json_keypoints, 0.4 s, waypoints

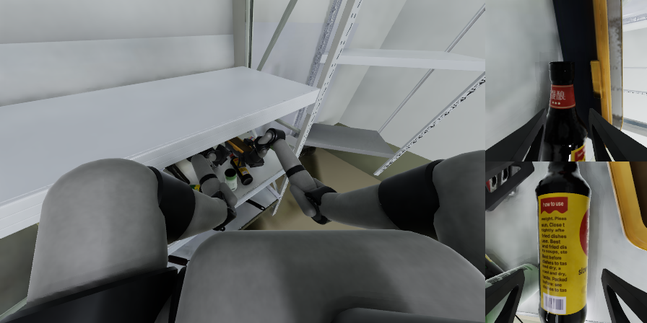R 545 42 73, 15 48 -86, 40 -83 -39, 78. L 634 138 65, 63 -50 -60, 28 -58 77, 43. Base. Camera 65 59 597, 70 -1 -72, -1 -100 0
{"right": {"points": [526.5, -15.8, 176.4, 525.3, 82.1, 91.6, 564.1, 1.1, 53.6]}, "left": {"points": [558.4, 197.5, 136.5, 642.4, 119.6, 88.8, 624.8, 156.0, 40.3]}, "base": [0.0, 0.0, 0.000]}

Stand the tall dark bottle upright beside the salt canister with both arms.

{"right": {"points": [531.4, -3.8, 140.2, 529.7, 93.3, 54.7, 568.4, 12.7, 17.3]}, "left": {"points": [577.4, 183.7, 102.4, 663.5, 104.5, 61.3, 646.8, 137.3, 10.7]}}
